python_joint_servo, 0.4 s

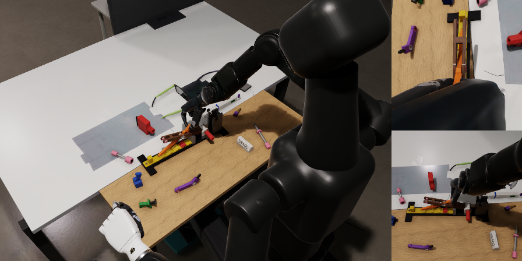R joints -112 -5 140 14 108 17 -17, 479 48 83, -17 49 -85, 98 3 -18, 9, tips -30 92 168, -32 128 174, -33 99 117, -52 101 114, -69 103 109. L joints 29 32 35 -36 13 2 -12, 277 396 163, 78 -40 -49, 63 45 64, 15, tips -7 92 172, -7 131 183, 6 98 122, 25 101 123, 44 103 122. Camera -267 552 1054, 55 -39 -74, -58 -81 0
right.servo_j([-1.953, -0.084, 2.450, 0.249, 1.881, 0.300, -0.296])
right.gripper.move(0.009)
right.move_thumb(-0.030, 0.092, 0.168)
right.move_index(-0.032, 0.128, 0.174)
right.move_middle(-0.033, 0.099, 0.117)
right.move_ring(-0.052, 0.101, 0.114)
right.move_little(-0.069, 0.103, 0.109)
left.servo_j([0.505, 0.559, 0.612, -0.629, 0.228, 0.044, -0.203])
left.gripper.move(0.015)
left.move_thumb(-0.007, 0.092, 0.172)
left.move_index(-0.007, 0.131, 0.183)
left.move_middle(0.006, 0.098, 0.122)
left.move_ring(0.025, 0.101, 0.123)
left.move_little(0.044, 0.103, 0.122)

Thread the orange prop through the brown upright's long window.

right.servo_j([-1.947, -0.067, 2.447, 0.298, 1.894, 0.322, -0.232])
right.gripper.move(0.000)
left.gripper.move(0.000)
left.move_index(-0.007, 0.130, 0.183)
